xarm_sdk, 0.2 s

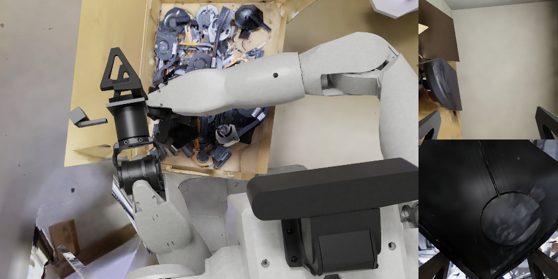R 372 165 69, 3 -21 -98, 46 87 -17, 73. L 410 251 456, 100 5 -3, 4 -8 100, 89. Camera 178 121 1222, 9 -1 -100, -15 -99 0
right.set_servo_cartesian([371.7, 165.2, 68.6, -170.0, 7.2, 153.1])
right.set_gripper_position(693)
left.set_servo_cartesian([410.5, 250.5, 455.9, 91.9, -4.4, 92.5])
left.set_gripper_position(840)

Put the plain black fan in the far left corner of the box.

right.set_servo_cartesian([371.1, 168.6, 52.7, -170.0, 7.1, 153.4])
right.set_gripper_position(303)
